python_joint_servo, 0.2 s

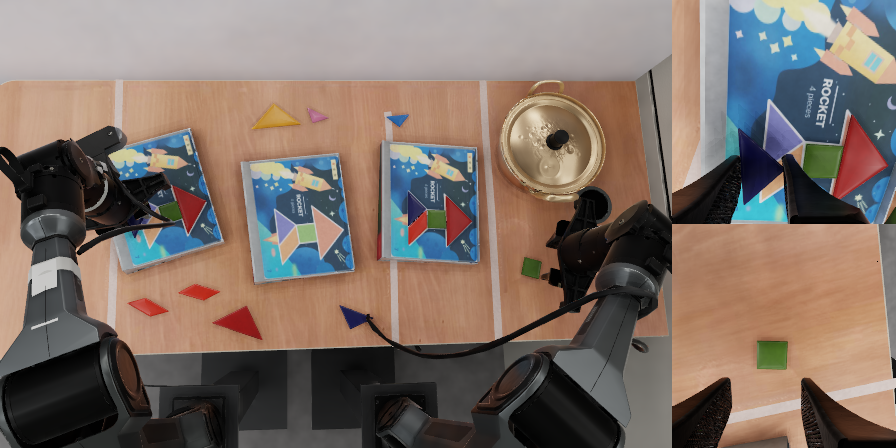R joints -44 103 -71 0 66 60, 243 -377 77, -2 1 -100, -97 23 2, 44. L joints 19 101 -68 -5 64 -5, 305 253 54, -1 -9 -100, 47 -88 7, 28. Camera 146 5 853, 19 -7 -98, 1 -100 7
right.servo_j([-0.771, 1.796, -1.241, -0.005, 1.146, 1.052])
right.gripper.move(0.044)
left.servo_j([0.334, 1.769, -1.194, -0.085, 1.109, -0.093])
left.gripper.move(0.028)

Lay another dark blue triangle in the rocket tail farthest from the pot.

right.gripper.move(0.045)
left.servo_j([0.304, 1.818, -1.248, -0.094, 1.116, -0.003])
left.gripper.move(0.021)
